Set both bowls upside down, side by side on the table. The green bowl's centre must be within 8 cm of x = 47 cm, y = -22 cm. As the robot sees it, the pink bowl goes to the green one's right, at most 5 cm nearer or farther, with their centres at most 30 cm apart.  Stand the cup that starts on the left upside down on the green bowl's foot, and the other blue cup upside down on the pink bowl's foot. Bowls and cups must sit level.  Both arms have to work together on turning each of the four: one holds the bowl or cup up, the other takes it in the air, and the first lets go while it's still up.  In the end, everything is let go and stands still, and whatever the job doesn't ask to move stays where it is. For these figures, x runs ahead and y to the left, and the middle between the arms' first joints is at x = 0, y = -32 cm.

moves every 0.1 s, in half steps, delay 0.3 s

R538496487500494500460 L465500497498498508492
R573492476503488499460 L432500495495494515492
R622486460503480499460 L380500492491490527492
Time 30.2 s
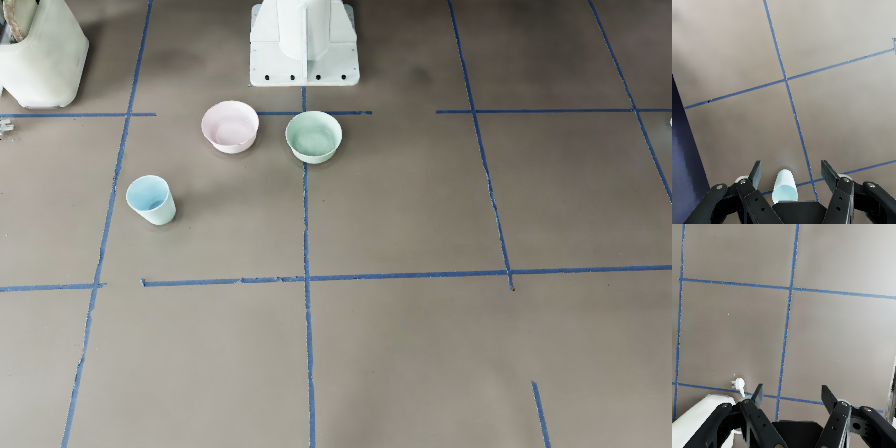C566 R291655361501600506401502485087 L706651369503600503402502520088

R660482449503474497490 L341500490490486537490
R686482445503470497460 L315500488488484542500
R703482445505466497476 L299500489489484547500
R712484450505466497491 L291498488489484547500
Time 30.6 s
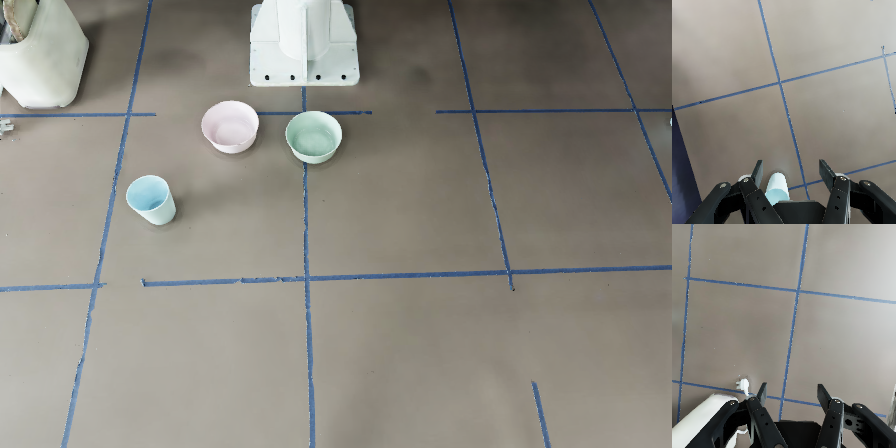C566 R299654358501600507402503481070 L699652369497600501402497518082

R717486453506464496490 L287498489490484549500
R720490458506464496500 L286498491490484549500
R721492463506464496500 L286498493492484550500
R722496470504464495500 L287498493494484551500
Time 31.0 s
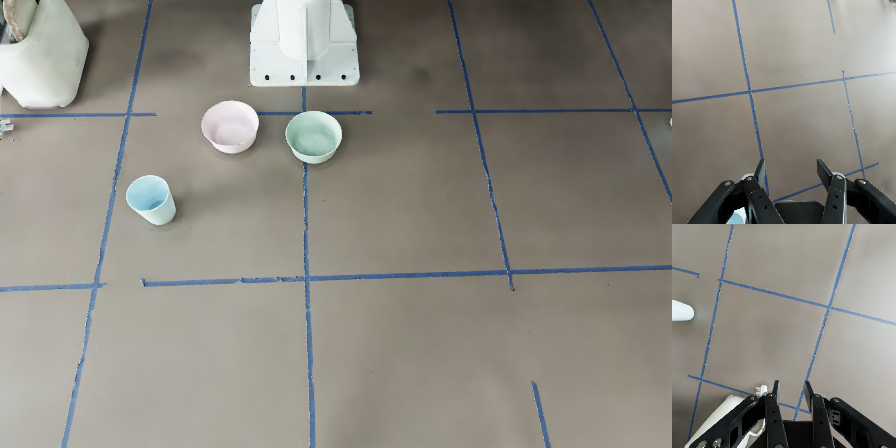C566 R322652352502600509405504468040 L676652366479598495403480512078

R723498474504462495500 L286498493494484551500
R724502483504462495500 L286498493495484553500
R725504487504462495500 L286498493495484553500
R725506496506462494500 L286498493495486553500
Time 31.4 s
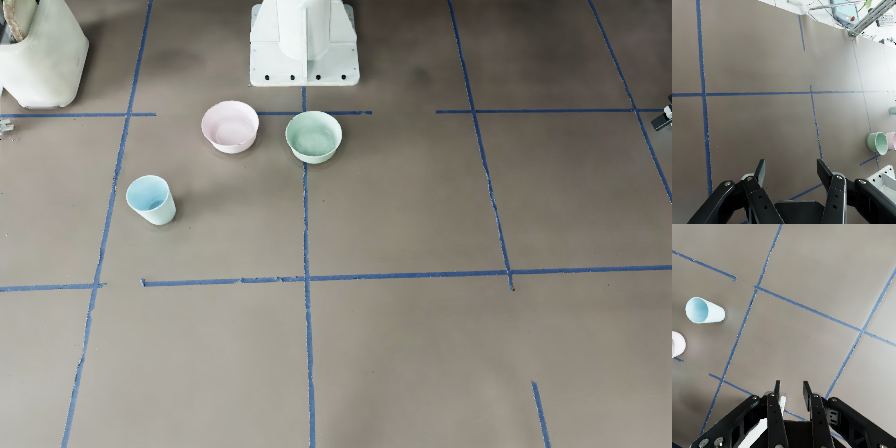C566 R348651347502599511411507454038 L650652364460591489408461506078

R725510502506462494500 L286496493497486554500
R725514508506462494500 L286496491497486554500
R723518514504462493500 L286496491497486554500
R722522522504462493500 L286496491499488554500
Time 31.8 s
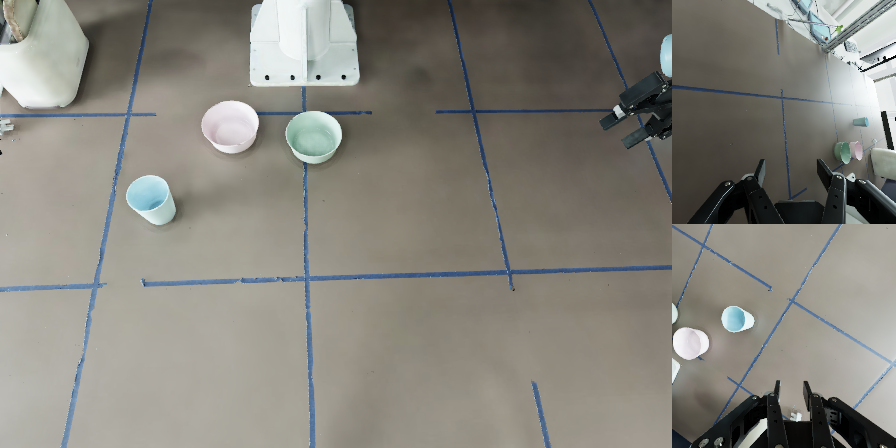C566 R375652345502599514420510441038 L624652363443580483418442502078

R720524528504462493500 L286496491499488554500
R720528536504464493500 L287494489499490554500
R718532542504464493500 L287494489499490554500
R715536550504464493500 L287494489499490554500
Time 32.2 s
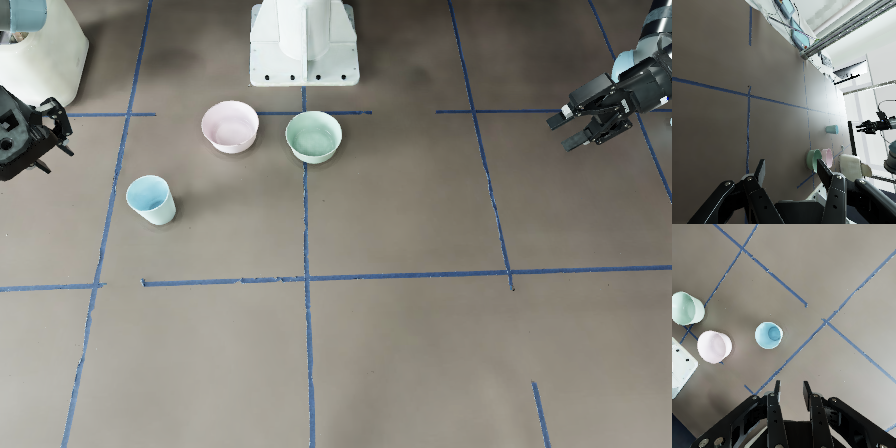C566 R402654346503599516430513429038 L599652361428566478433426499078

R713538555504464493500 L287494489501490555500
R712540561504464493500 L287496489501492555500
R712544567504464493500 L287496489501492555500
R710546573505464491500 L303496490502494551500
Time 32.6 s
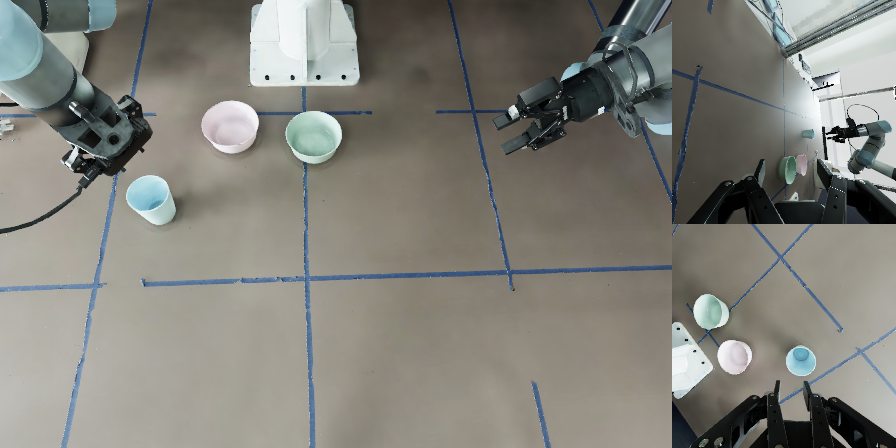C566 R428657350503598519442517420038 L573651360416548474451413497078

R706548578505464491500 L320496491502494547500
R703552586505464491500 L369496495501496534500
R700554591505464491500 L415498497501498521500
R691564592505464491500 L452498499500500513500
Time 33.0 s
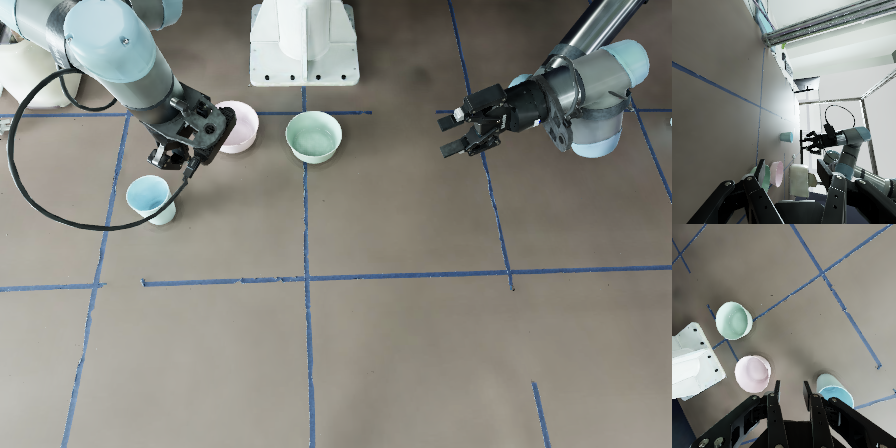C566 R453663358503598521455520413038 L548651358408528472472404496078

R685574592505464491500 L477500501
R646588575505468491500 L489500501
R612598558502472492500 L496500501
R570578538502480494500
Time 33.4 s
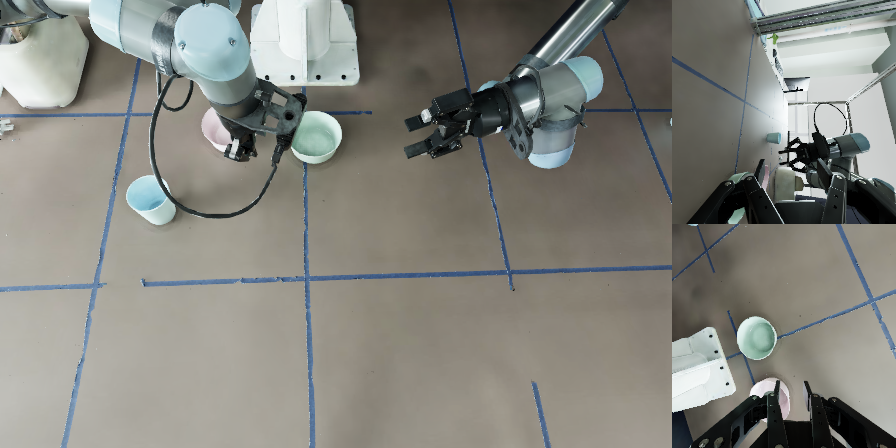C566 R477670368503597524470523408038 L536651358406518471483402495078

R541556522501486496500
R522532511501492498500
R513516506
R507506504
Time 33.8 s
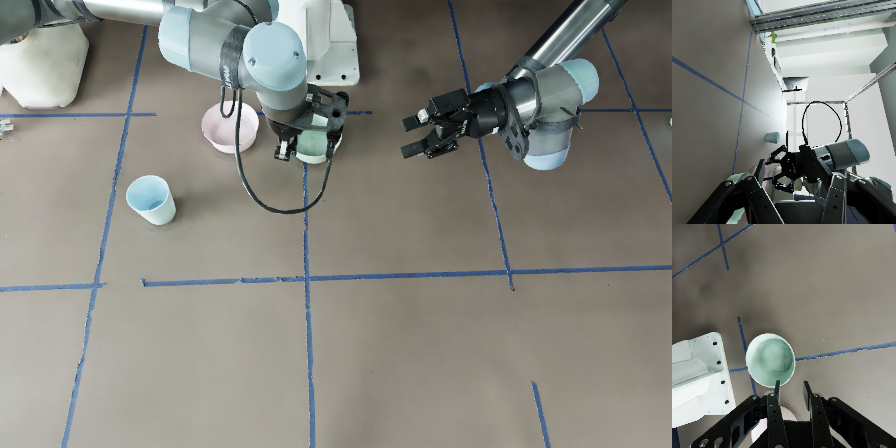C566 R491680376503597525481526405038 L535651358406517471484401495078

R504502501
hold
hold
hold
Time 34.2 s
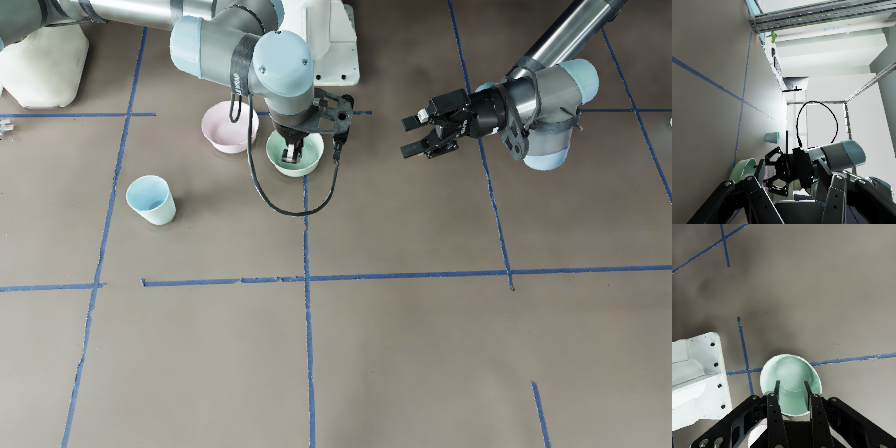C566 R493683377503597526484526405038 L535651358406517471484401495078

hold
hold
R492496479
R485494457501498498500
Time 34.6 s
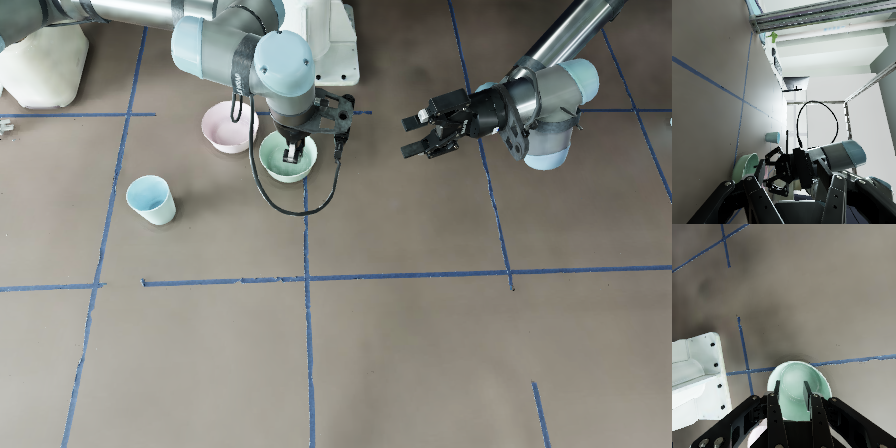C566 R493683377503597526484526405038 L535651358406517471484401495078

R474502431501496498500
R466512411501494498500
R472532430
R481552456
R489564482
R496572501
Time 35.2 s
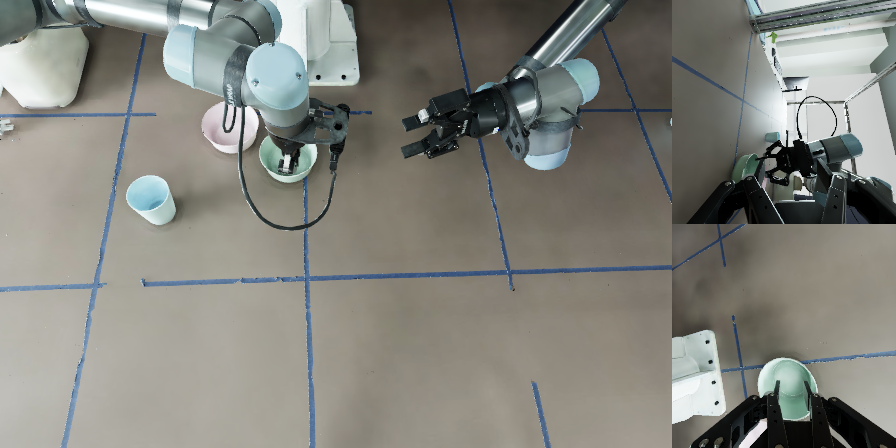C566 R491683370503597526486526404038 L535651358406517471484401495078

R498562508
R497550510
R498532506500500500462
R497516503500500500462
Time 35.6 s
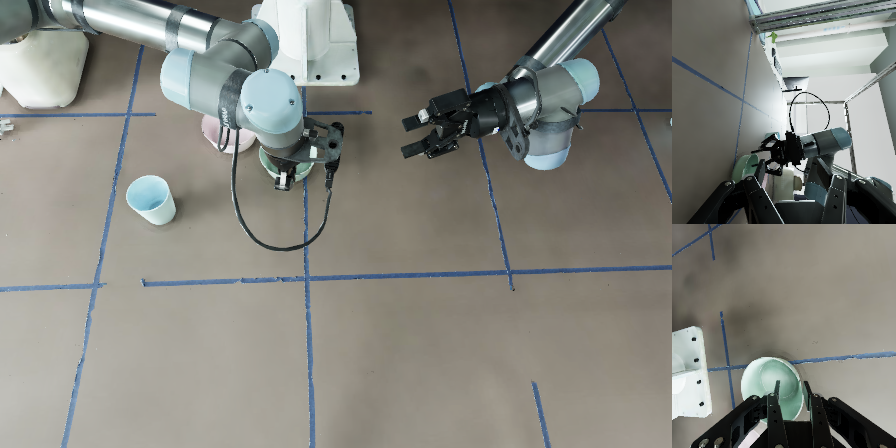C566 R490690366503597526487526404038 L535651358406517471484401495078

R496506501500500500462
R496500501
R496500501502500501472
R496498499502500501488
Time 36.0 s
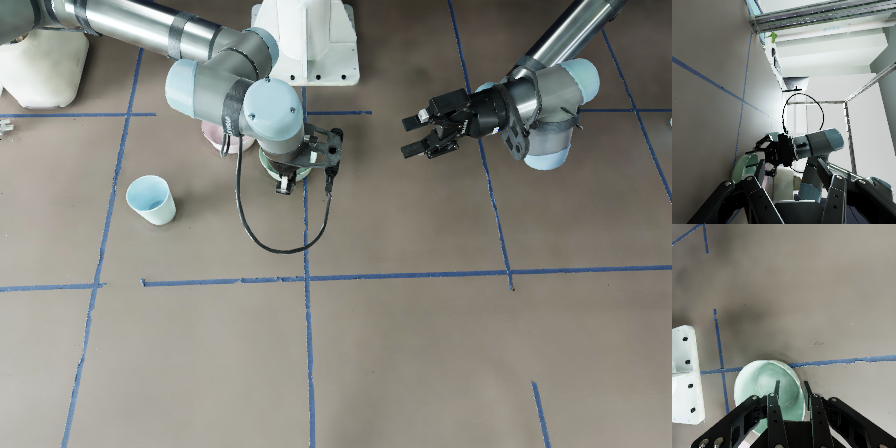C566 R490694367503597526488526404033 L535651358406517471484401495078

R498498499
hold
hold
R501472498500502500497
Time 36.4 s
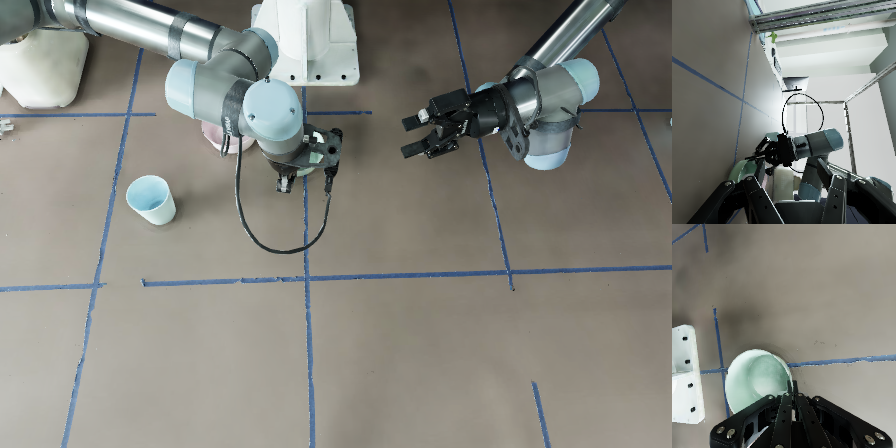C566 R489694367503596526488526404003 L535651358406517471484401495078

R499446496
R507414477500518494497
R514392458502534488497
R522390432507556479497
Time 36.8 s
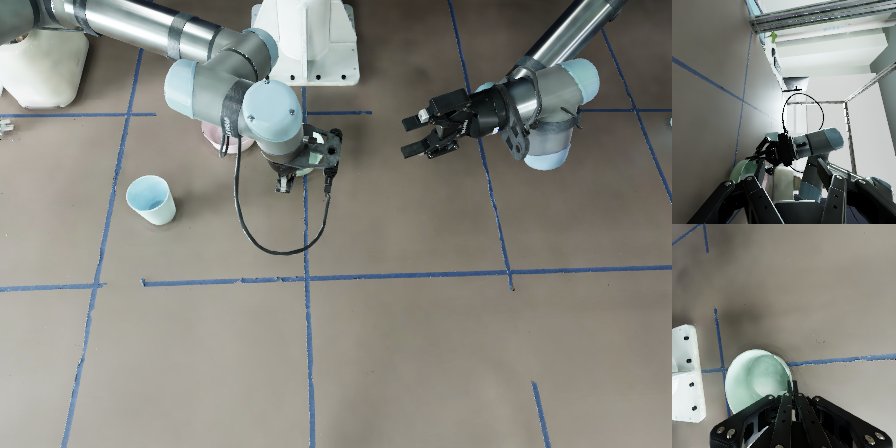C566 R489693367503596527487527405003 L535651358406517471484401495078

R527396412511572474497
R534404404516584470497
R537412401521592467497
R540422410530596466497
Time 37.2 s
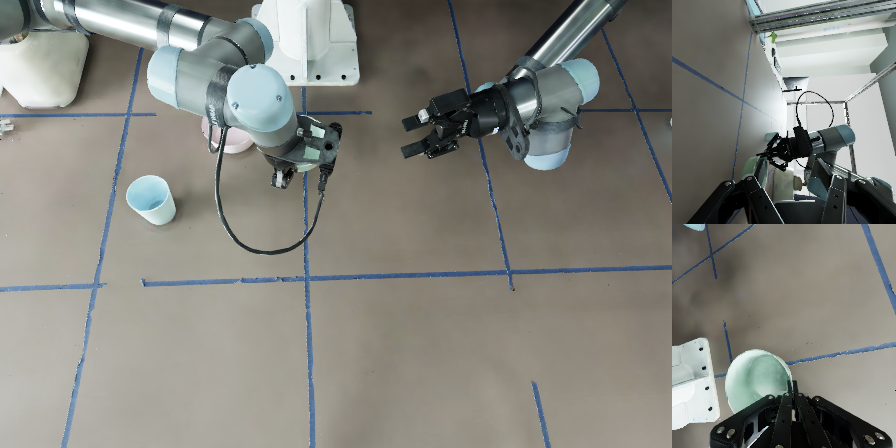C566 R491682362511596527477528407003 L535651358406517471484401495078

R541428419537598464497
R545438445544598462497
R549448467550596462497
R546466500550586464497
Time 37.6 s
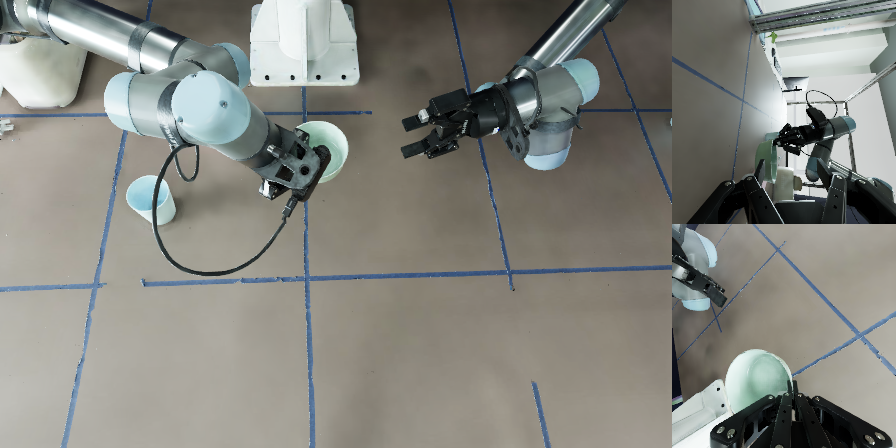C566 R496671351533591526449540424003 L535651358406517471484401495078

R542480524549576467497
R531492529537552476497
R521500526524534485497
R511502518514518490497
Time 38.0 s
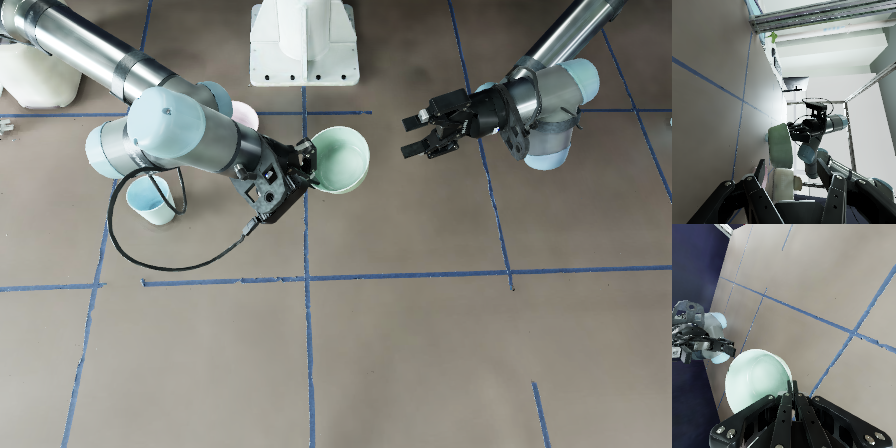C566 R502664346557579523433561457003 L535651358406517471484401495078

R505502510508510496497
R502504507503504497497
R501504504
R501504504
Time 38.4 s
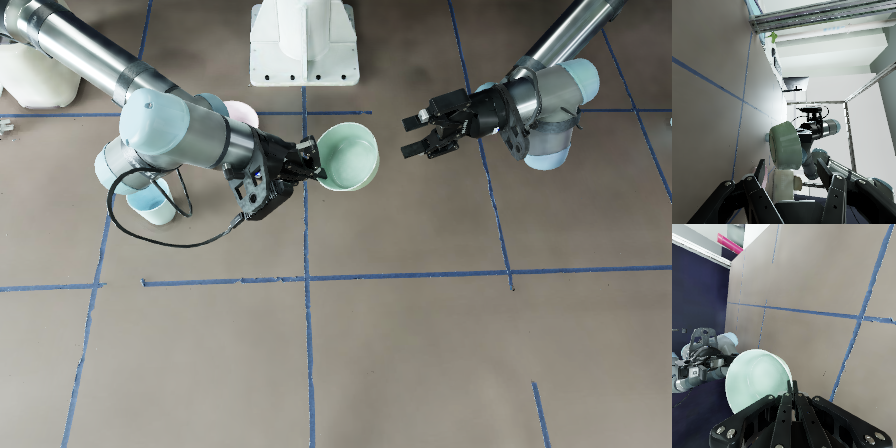C566 R505663348567571521433570477003 L535651358406517471484401495078

hold
hold
hold
hold
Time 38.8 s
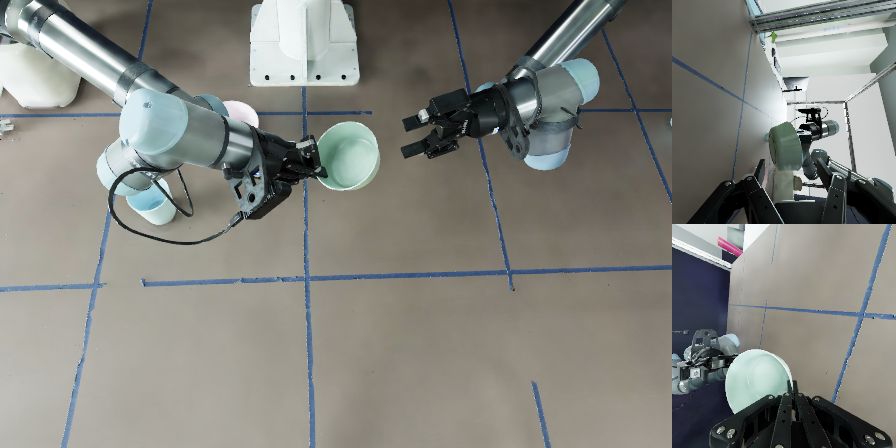C566 R505664349568570521433571479003 L535651358406517471484401495078

hold
L477504494
L455508489
L434512483
L423514479
L435512481
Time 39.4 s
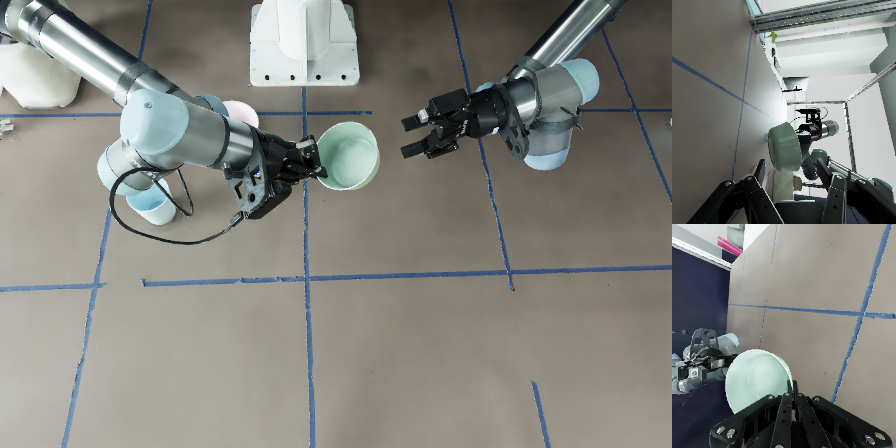C566 R505664349568570521433571479003 L534651357406517471484401495078

L448510485
L470506490501498498460
L487504496501498498460
L494502498501498498460
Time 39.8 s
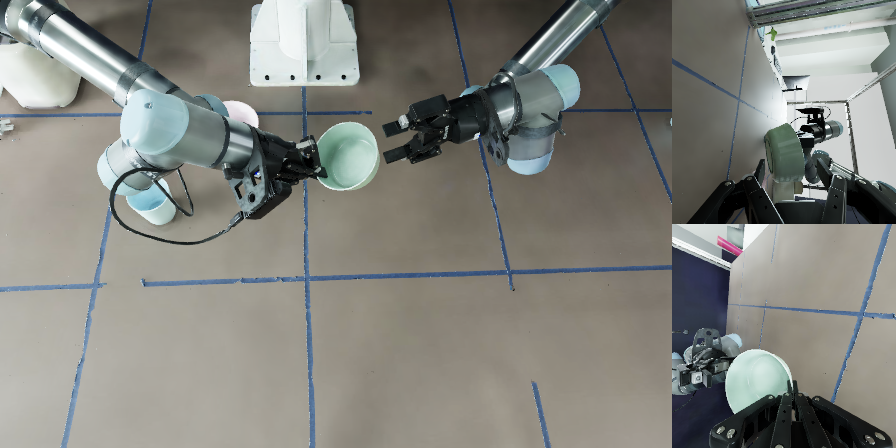C566 R505664349568570521433571479003 L526652355406517471484401495078

hold
L499500502500500500460
L499500502500500500460
L499498502500500500460
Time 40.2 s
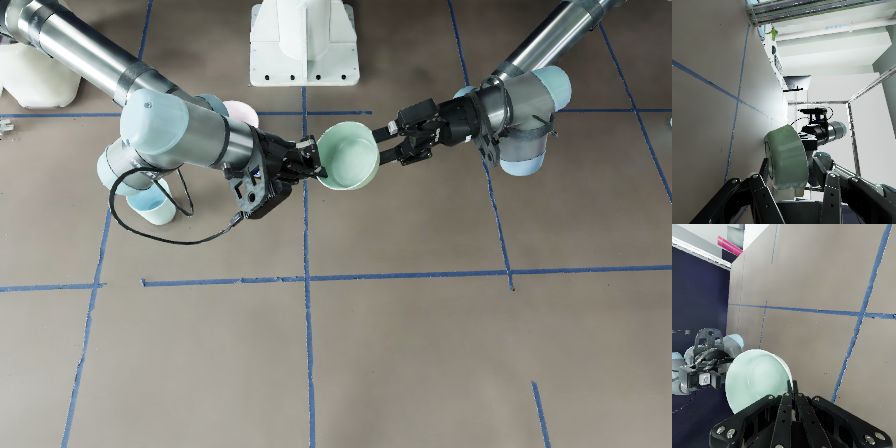C566 R505664349568570521433571479003 L524653354406518470483402495061

L499498502500500500460
R500500500500500500519 L499498502500500500460
R500500500500500500519
R498500499500500500519
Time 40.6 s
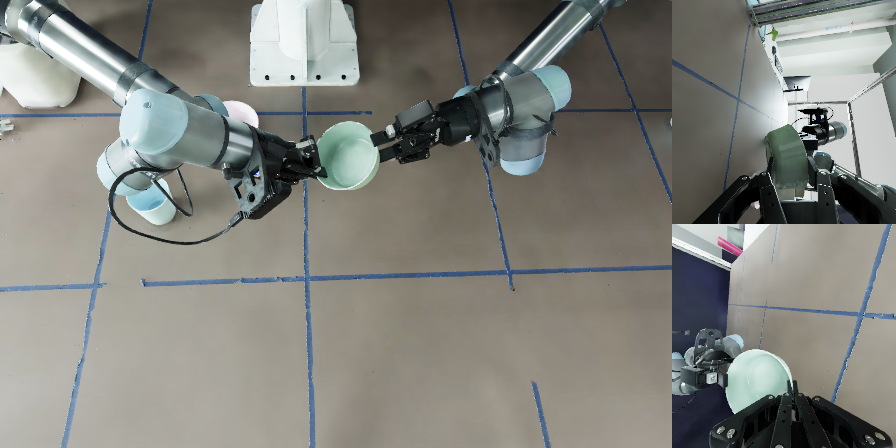C566 R505664349568570521433571479003 L524653354406518470483402495052

R499500497500500500519
R481482494500500500512
R464466488
R428450495501502504516
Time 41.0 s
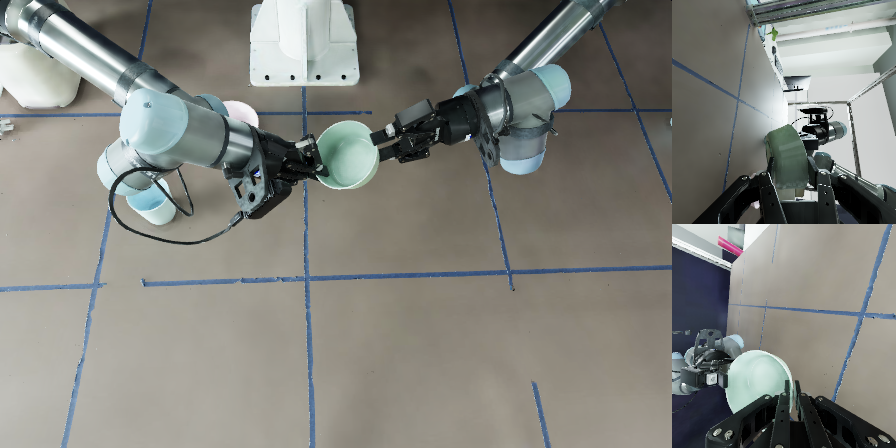C566 R505664349568570521433571479016 L523653355406518470483402495052

R397442506501504509516
R371466540498508518516 L503506499484502492490
R356490573498510525516 L503510497467504485490
R347516601496512530507 L506518496440508470490
